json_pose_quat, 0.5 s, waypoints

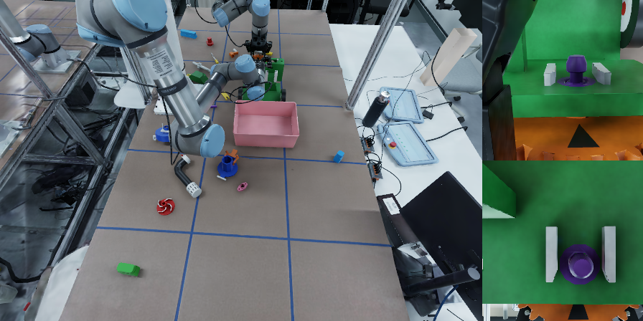R 442 53 278, 2 100 0, -100 2 1, 65. L 443 118 229, 1 27 -96, -100 2 0, 47. Camera 420 -1132 1012, -3 57 -82, 100 5 0
{"right": {"position": [0.442, 0.053, 0.278], "rotation": [0.502, -0.492, 0.506, 0.499], "gripper": 0.065}, "left": {"position": [0.443, 0.118, 0.229], "rotation": [0.097, -0.692, 0.709, 0.095], "gripper": 0.047}}

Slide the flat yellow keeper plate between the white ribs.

{"right": {"position": [0.443, 0.044, 0.282], "rotation": [0.502, -0.493, 0.508, 0.497]}, "left": {"position": [0.445, 0.117, 0.238], "rotation": [0.098, -0.693, 0.708, 0.095], "gripper": 0.048}}
